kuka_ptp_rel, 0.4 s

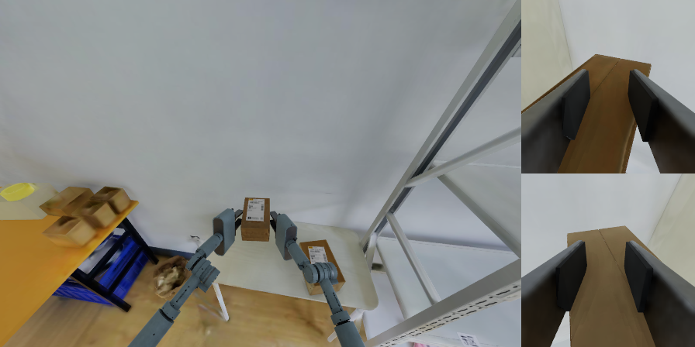R joints 123 -99 -101 -77 11 21 79, 689 -65 231, 91 31 -28, -29 0 -96, 37. L joints -106 -101 126 -95 30 35 -119, 693 84 236, 86 -35 -37, 39 -2 92, 38. Base. Camera 168 -1 883, 80 -1 -61, 0 -100 1

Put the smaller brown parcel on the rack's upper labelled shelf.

R: PTP_REL {A1 0.44, A2 1.98, A3 -1.42, A4 -3.96, A5 0.40, A6 4.16, A7 2.22}
R: GRIP(36.0)
L: PTP_REL {A1 -0.21, A2 0.55, A3 2.93, A4 -2.66, A5 2.96, A6 4.41, A7 -3.89}
L: GRIP(35.8)
